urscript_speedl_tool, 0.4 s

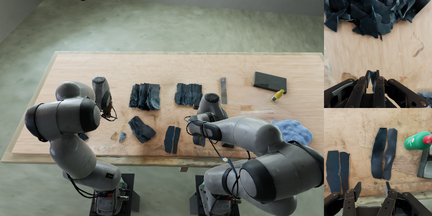R 217 1034 482, -1 100 0, 99 0 -13, 58. L -381 1081 622, -11 99 -5, 19 7 98, 18. Camera 1178, -1 85 53, 100 1 0

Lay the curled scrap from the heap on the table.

speedl(in_tool([0.000, 0.000, 0.000, 0.00, 0.00, 0.00]), a=5) # right
rq_move(91) # right
speedl(in_tool([-0.099, 0.020, 0.008, -0.09, -0.15, -0.71]), a=5) # left
rq_move(254) # left
